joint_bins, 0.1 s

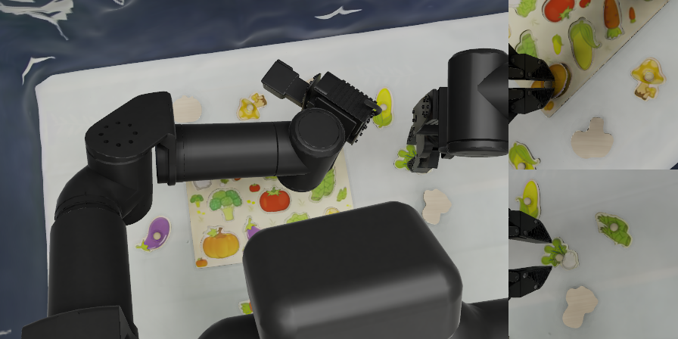R joints -98 -55 126 -125 117 -61 -7, 295 -251 53, 0 0 -100, -98 18 0, 34. L joints -63 4 -100 -92 159 -48 75, 340 -92 33, 0 0 -100, 72 -69 0, 12. Camera 78 65 1139, 21 -3 -98, -13 -99 0

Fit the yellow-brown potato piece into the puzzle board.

128 128 128 128 128 128 128 81 129 128 128 129 128 128 127 0
